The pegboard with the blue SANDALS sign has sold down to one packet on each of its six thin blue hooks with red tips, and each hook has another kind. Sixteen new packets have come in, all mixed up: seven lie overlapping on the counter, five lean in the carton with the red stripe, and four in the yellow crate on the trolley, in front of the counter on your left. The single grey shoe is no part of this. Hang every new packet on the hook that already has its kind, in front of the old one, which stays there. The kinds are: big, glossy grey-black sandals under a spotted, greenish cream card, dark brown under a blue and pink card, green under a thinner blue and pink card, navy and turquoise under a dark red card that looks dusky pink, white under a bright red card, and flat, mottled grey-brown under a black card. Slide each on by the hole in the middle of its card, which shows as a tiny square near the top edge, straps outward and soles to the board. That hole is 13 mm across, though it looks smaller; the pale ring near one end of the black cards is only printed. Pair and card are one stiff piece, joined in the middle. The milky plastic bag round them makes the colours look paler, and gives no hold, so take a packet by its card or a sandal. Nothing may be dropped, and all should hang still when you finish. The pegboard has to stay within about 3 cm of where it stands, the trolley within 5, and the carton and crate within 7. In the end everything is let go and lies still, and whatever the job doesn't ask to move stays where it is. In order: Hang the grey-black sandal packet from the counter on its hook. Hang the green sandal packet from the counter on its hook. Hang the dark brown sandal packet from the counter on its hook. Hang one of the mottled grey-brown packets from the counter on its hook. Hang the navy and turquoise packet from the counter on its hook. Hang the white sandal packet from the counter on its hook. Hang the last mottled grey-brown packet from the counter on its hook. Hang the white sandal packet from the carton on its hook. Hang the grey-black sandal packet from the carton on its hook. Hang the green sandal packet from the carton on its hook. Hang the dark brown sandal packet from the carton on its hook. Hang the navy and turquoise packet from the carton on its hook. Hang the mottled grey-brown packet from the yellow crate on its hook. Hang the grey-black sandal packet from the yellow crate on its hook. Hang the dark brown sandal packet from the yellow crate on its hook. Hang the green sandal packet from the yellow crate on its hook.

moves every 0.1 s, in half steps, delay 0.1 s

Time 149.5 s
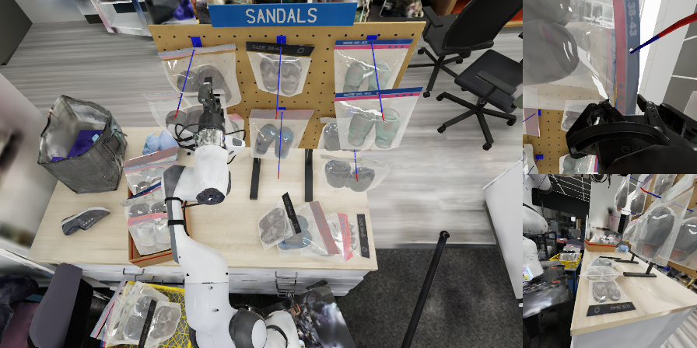C561 R454662416495492600486401491062e463726257

R492504423
R492508411
R493512414
R495524414496502495500
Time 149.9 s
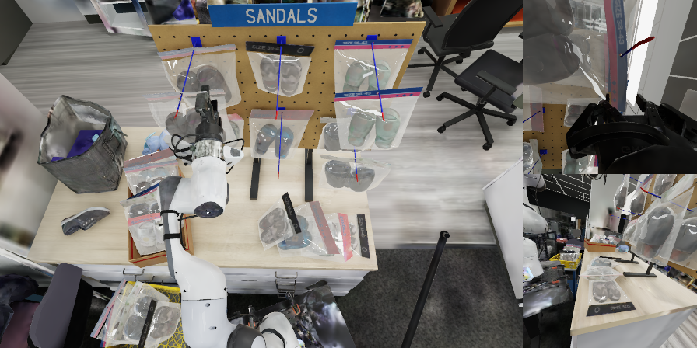C561 R453660406494491599487401490062e463726248

R497534413493502492500
R500536431493502492500
R502554445487502485500
R504572459480502477500
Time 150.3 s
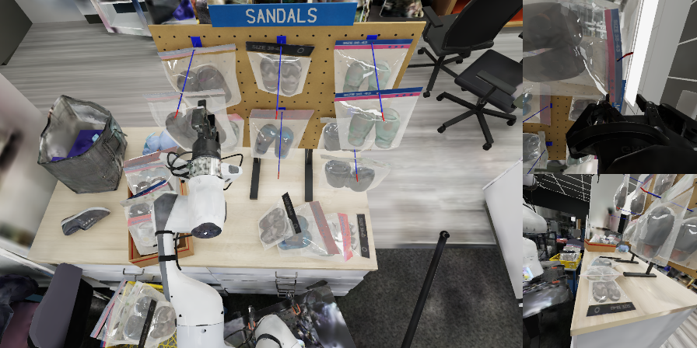C561 R452661393493493600485401492062e461727236

R508596477472500469500
R509608489466500462500
R508586498474500470500
R509588503474500468500
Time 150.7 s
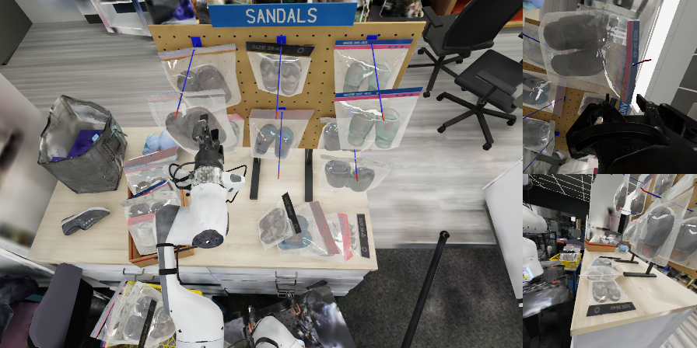C561 R453672389491507599474404504062e461729228

R510596505471498465500
R508580506476498470500
R510586505476498468500
R511592503473498464500
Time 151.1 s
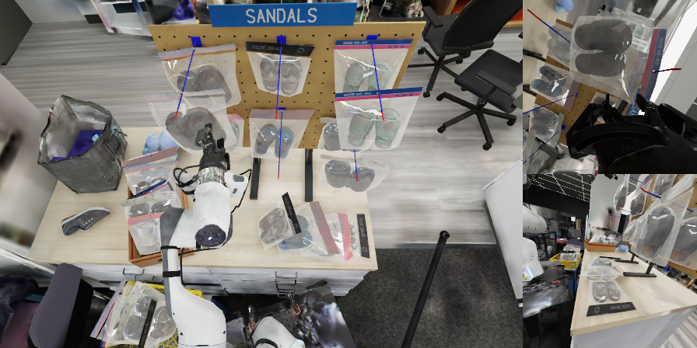C561 R454683389492520598462409516062e462729226

R509582503476498468500
R515586500476498468500
R518592499473498464500
R516584499476498468500
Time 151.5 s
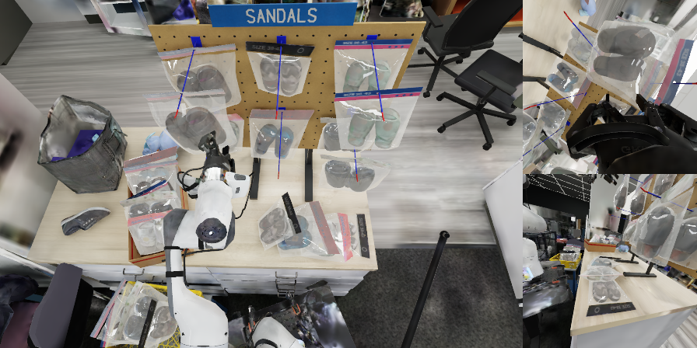C561 R456694389493533594451417526062e462729225

R520590498476496468500
R522596498473496466500
R522590498476496468500
R526592496475496466500
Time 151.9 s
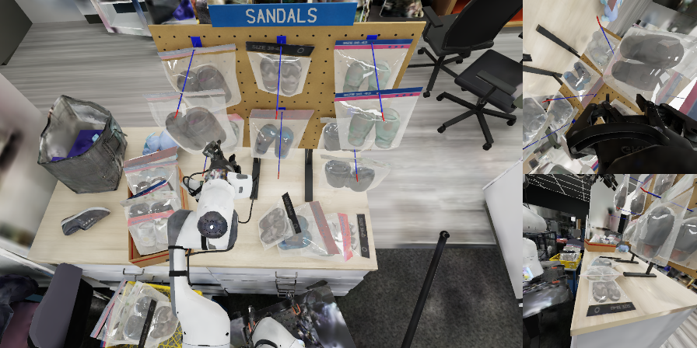C561 R459706389497545589440428534062e463729225

R528596496473494466500
R526590496476494468500
R529594498475494466500
R530596497473492466500
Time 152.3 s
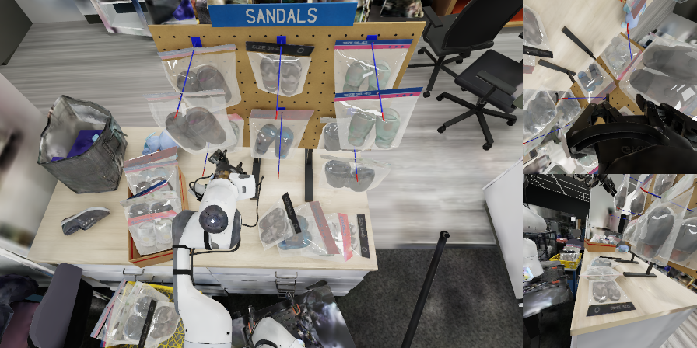C561 R463718388501556583431441541062e463729224

R529594500476492468500
R528596502473492466500
R528600504473490466500
R525596505475490466500
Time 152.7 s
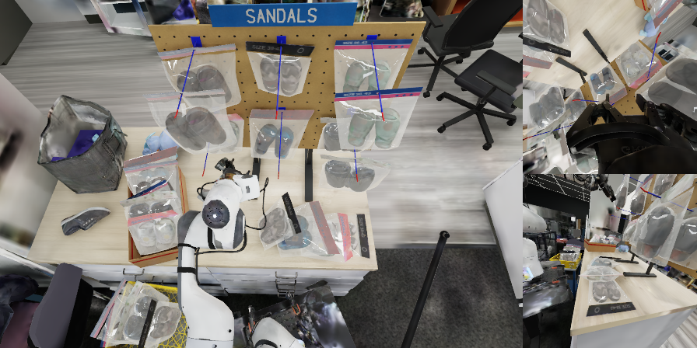C561 R468730386507565575423455546062e463728225

R525598507475490466500
R525602507473490466500
R525598507475490466500
R530598508475490466500
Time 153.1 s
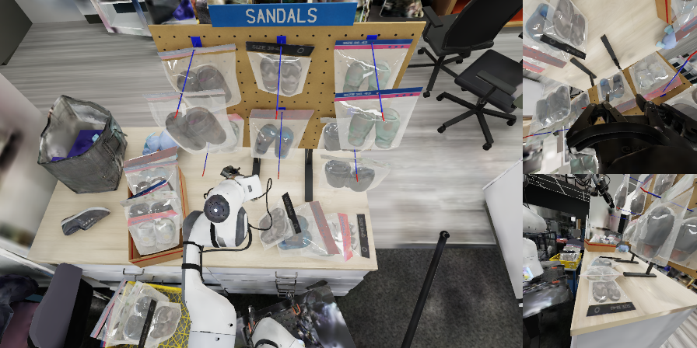C561 R472744385513573567417472548062e464728226

R534598509475490466500
R534594511475490466500
R536596510473490464500
R536596510473490464500
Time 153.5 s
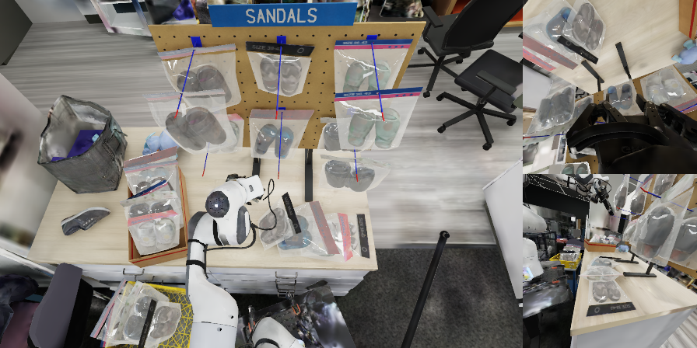C561 R476757385520579558412488547062e465727229

R534592511475490466500
R536592510475488466500
R540592509473488464500
R538586509473488466500
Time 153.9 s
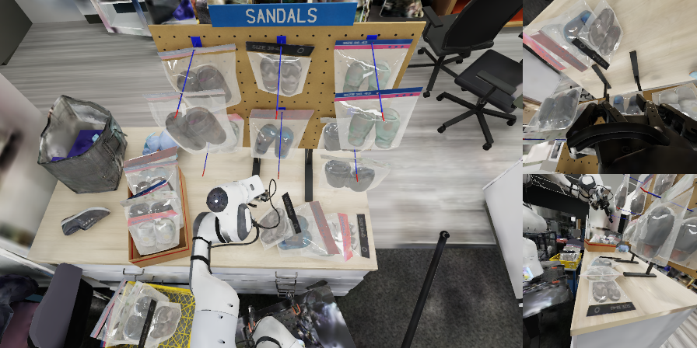C561 R481771384529582549411505544062e464726233

R540586509473488466500
R545586510473488466500
R542580508474488468500
R547580509472486469500
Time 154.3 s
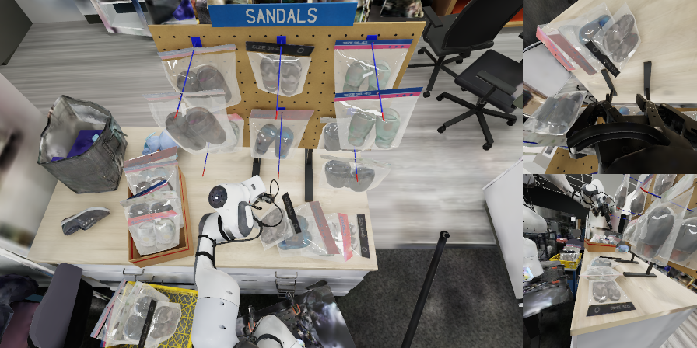C561 R488784384539583539411523540062e464725238

R548578508472486469500
R547572509472486471500
R551572510472484471500
R553570511470484469500
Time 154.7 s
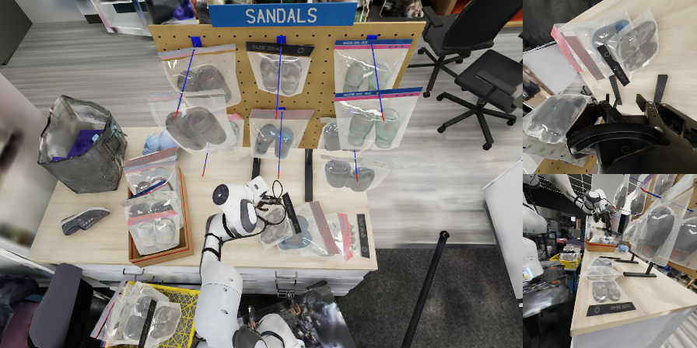C561 R496795383548582529414539532062e464725245

R550564512473484473500
R552564514471484473500
R552558514473484473500
R548554513474484475500
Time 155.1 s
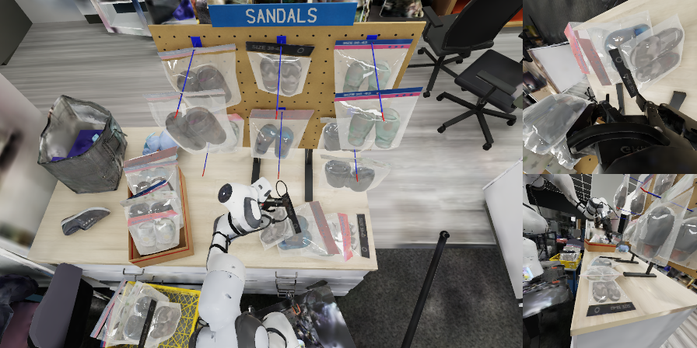C561 R505805382557580520418553523062e464725252

R529536514482486480500
R524528516483486484500
R517522516485486486500
R518522518485486486500
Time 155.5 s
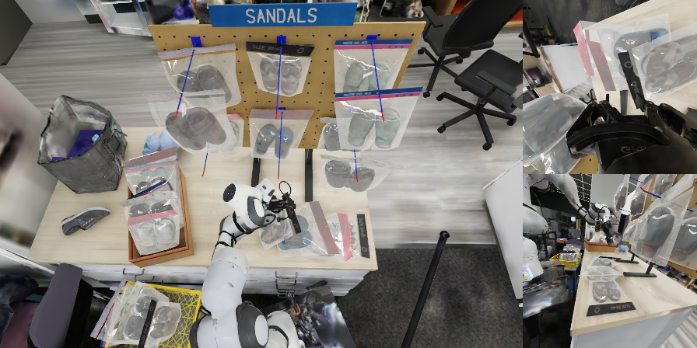C561 R511812382563576515422561515062e464726258

R516518518488486487500
R512514519490488488500
R506508519493488490500
R504508520493488490500
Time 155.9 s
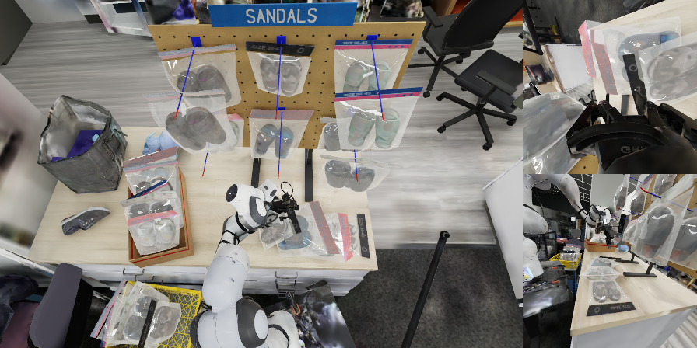C561 R515815381566575511424565510062e464726261

R504508522493488490500
R506508521493488490500
R506506521495488489500
R502500522497490490500
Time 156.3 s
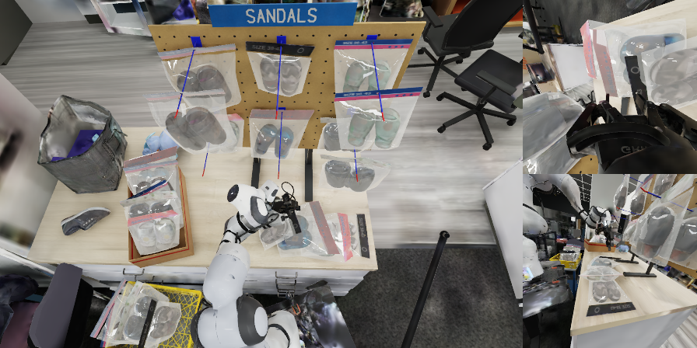C561 R517817381567574510426566507062e464727262

R497498524497490490500
R494496523498490492500
R492494523500490492500
R492492523500490492500
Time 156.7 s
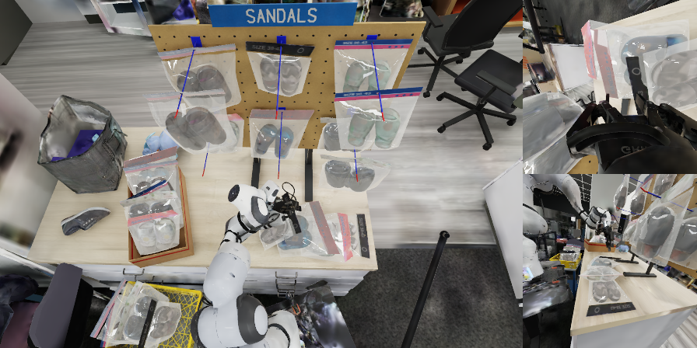C561 R518818381567574509426567506062e464727263

R492492523500490492500
R494494523500492494500
R497494518501494496500
R500496513
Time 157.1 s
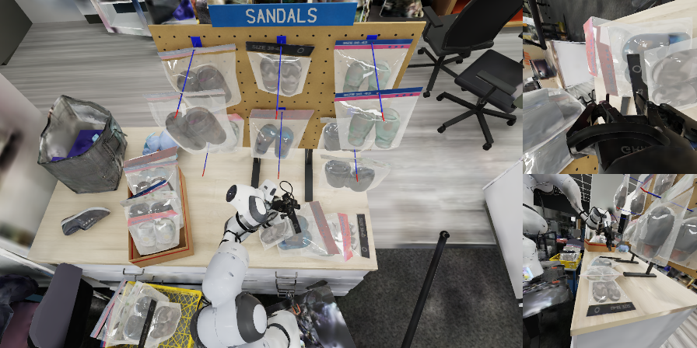C561 R517817383569571511428569503062e463727264

R502498506
hold
hold
hold
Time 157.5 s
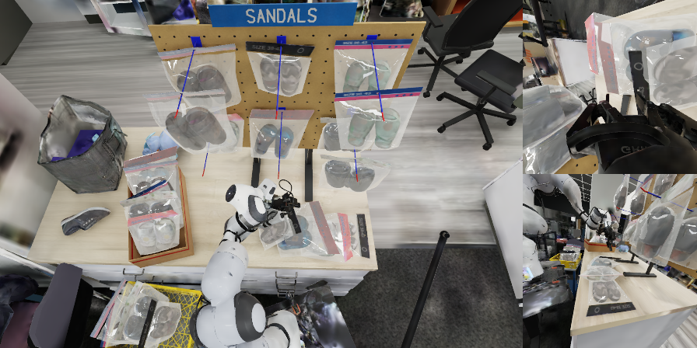C561 R517817384570571512429570502062e463728265

hold
R495500504
R491500511499498502500
R477500528497496503500
R466500541493494504500
R455508557489490505500
R444514565486488508500
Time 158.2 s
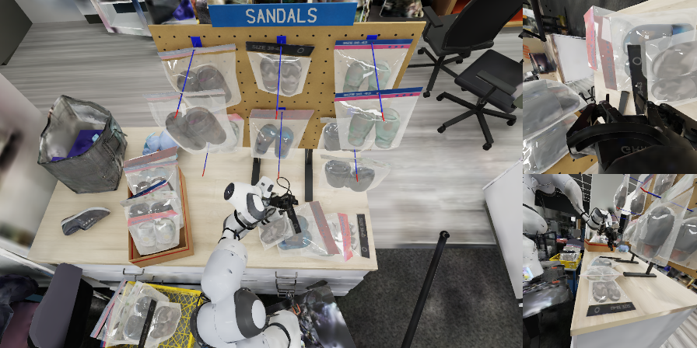C561 R514817388569571514428570499062e463729267

R456512549488492508500
R459520546485492507500
R462528541485492507500
R462534541483492507500
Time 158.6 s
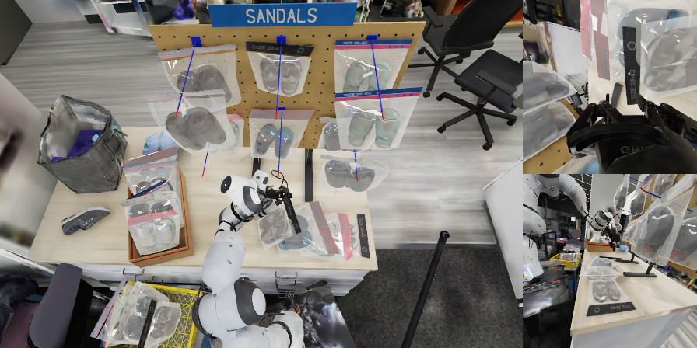C561 R508820397566574515427567489062e462731274

R469534536485494505500
R476530530489494503500
R478524523490496503500
R480520518493498504500
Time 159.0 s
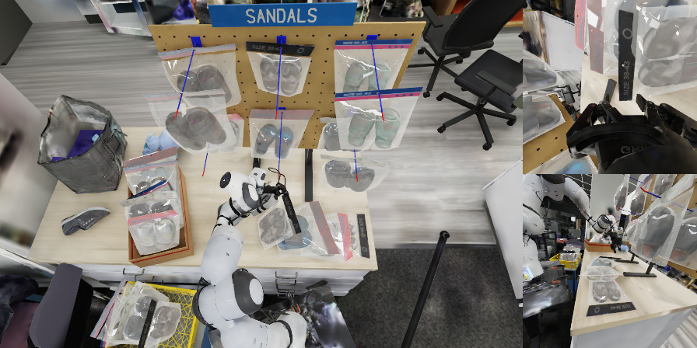C561 R505826402564576513427565481062e461735280

R480514516493498504500
R483508513495500506500
R485506513495500506500
R484506511495500506500
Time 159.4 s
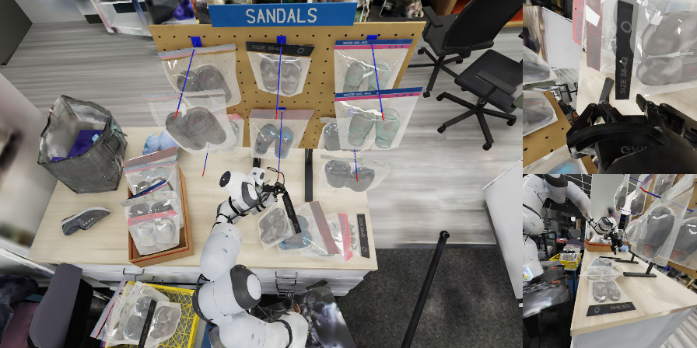C561 R504829404564576513427565477062e459738283

R484508511495500506500
R486508508497500505500
R485504507
R485498507
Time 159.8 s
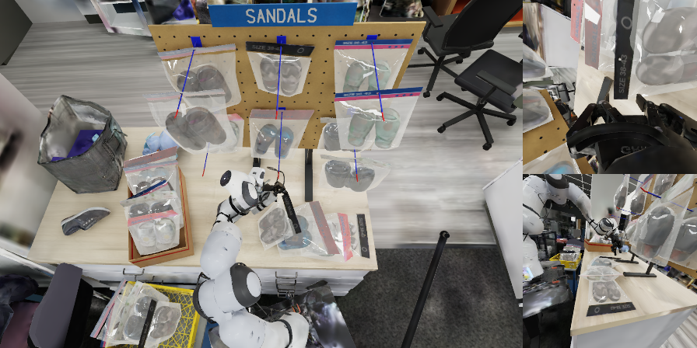C561 R504831405563577512427564474062e459739284

R485496507500502506500
R485494507500504506500
R487494504500504506500
R490494503
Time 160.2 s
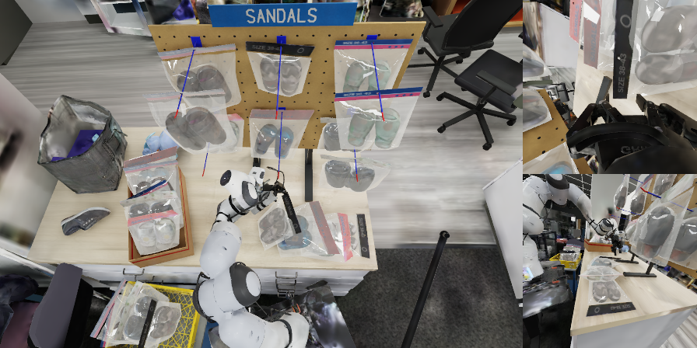C561 R503831405562577512427563474062e459739285

R494496500
R495498497
hold
hold
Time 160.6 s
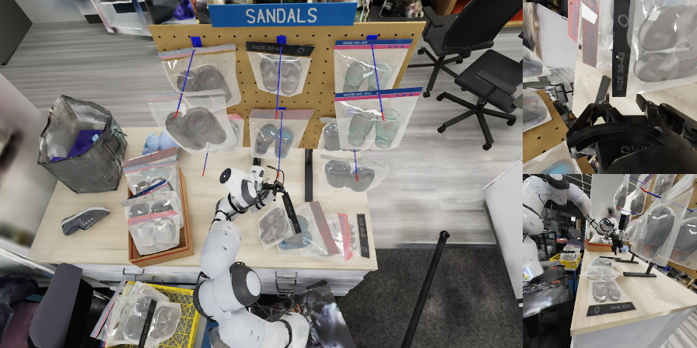C561 R502831406561578511425562475062e459740285

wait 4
R509506502501498498500
R516514504503498495500
R529528506505498494500
R536538508507496494500
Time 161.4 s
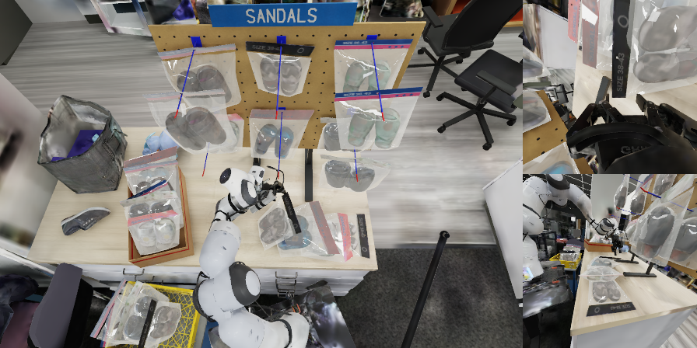C561 R502831405562578510426562475062e458740286

R538540507507496494500
R533538507505498496500
R527532507505498496500
R519526507
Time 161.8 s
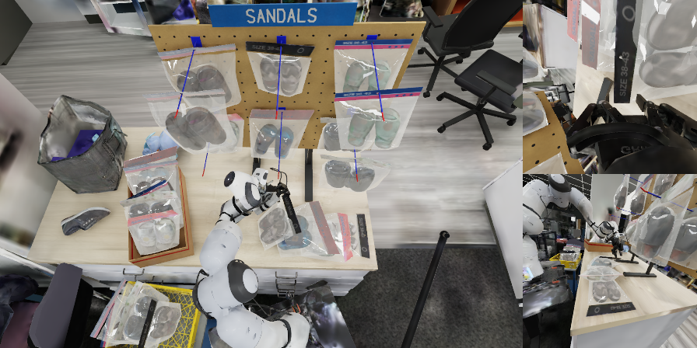C561 R508836406564576511428565475062e457743288

R514524506
R512524505
R507518502
R507518502
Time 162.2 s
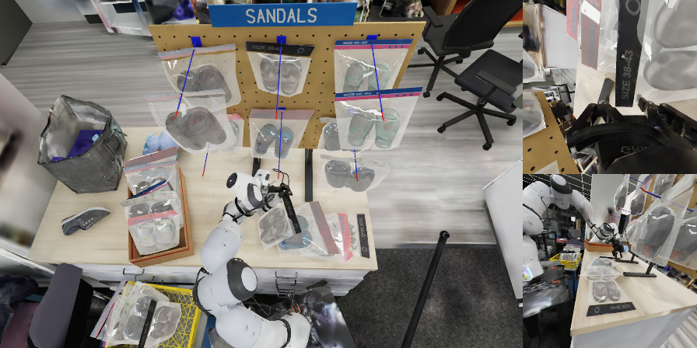C561 R510839407565575511429566475062e456745289

R507518502505498503500
R505518503505498503500
R505514503503498503460
R501512502503498503460
